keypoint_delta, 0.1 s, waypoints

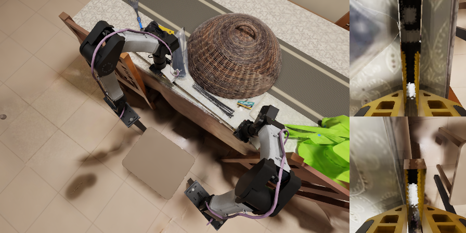R 309 796 122, -14 98 10, -64 -1 -77, 13. L -71 797 441, 0 100 0, -64 0 -77, 13. Camera 809, 0 97 24, 100 0 0

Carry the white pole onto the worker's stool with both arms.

R500480490496500495504500505 L500480500504500505496500495
